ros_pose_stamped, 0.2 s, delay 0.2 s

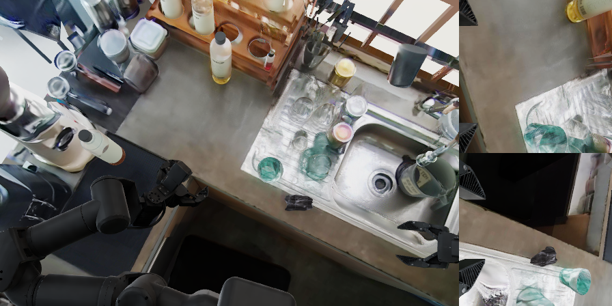R 368 -365 189, -17 68 -71, 97 23 -1, 74. L 331 256 154, 60 -23 -77, -36 -93 -1, 108. Camera 217 104 1253, 19 7 -98, 37 -93 0
right_pose: {position: {x: 0.3682, y: -0.3650, z: 0.1890}, orientation: {x: -0.577, y: -0.724, z: -0.230, w: 0.300}}
right_gripper: {position: 0.0744}
left_pose: {position: {x: 0.3312, y: 0.2561, z: 0.1541}, orientation: {x: 0.923, y: -0.175, z: 0.336, w: 0.059}}
left_gripper: {position: 0.1080}

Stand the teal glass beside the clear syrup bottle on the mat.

right_pose: {position: {x: 0.3685, y: -0.3678, z: 0.1893}, orientation: {x: -0.578, y: -0.723, z: -0.230, w: 0.300}}
right_gripper: {position: 0.0757}
left_pose: {position: {x: 0.3774, y: 0.1425, z: 0.1411}, orientation: {x: 0.911, y: -0.246, z: 0.319, w: 0.084}}
left_gripper: {position: 0.1076}
